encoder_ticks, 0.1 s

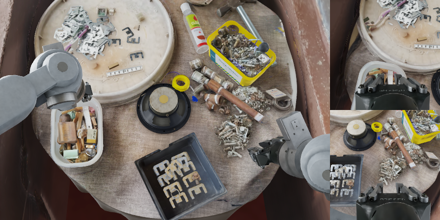R joints 13 15 -82 134 109 -29 47, 349 -209 136, 40 15 -91, 34 -94 0, 30. L joints -9 -41 69 -94 -144 22 -63, 534 218 94, 27 5 -96, 18 -98 0, 25. Camera 98 35 1024, 38 -4 -92, -10 -99 0
2198,2223,1117,3576,3292,1716,2583,30,1945,1585,2829,977,407,2302,1332,25

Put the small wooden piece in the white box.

2198,2223,1117,3576,3292,1716,2583,31,1933,1462,2808,1129,333,2310,1290,34
